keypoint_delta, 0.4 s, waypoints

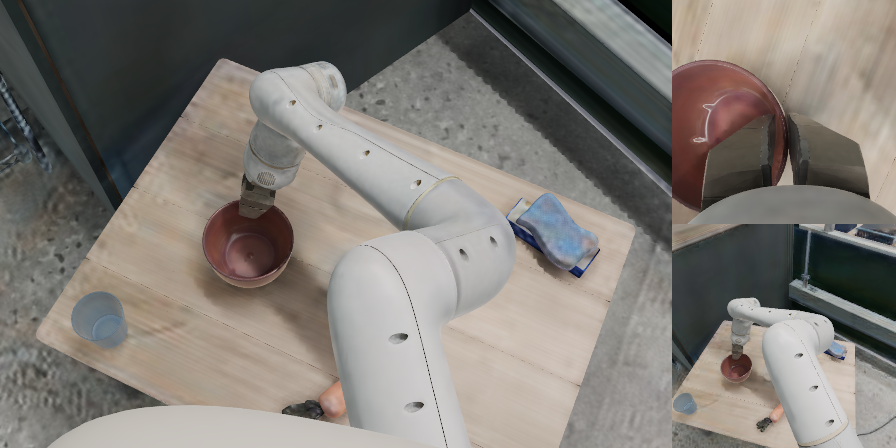R -140 1201 595, -33 94 -14, 9 18 98, 7. Camera 1272, 0 90 43, 100 0 0

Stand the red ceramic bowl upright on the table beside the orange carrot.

R538493402508500495501498482
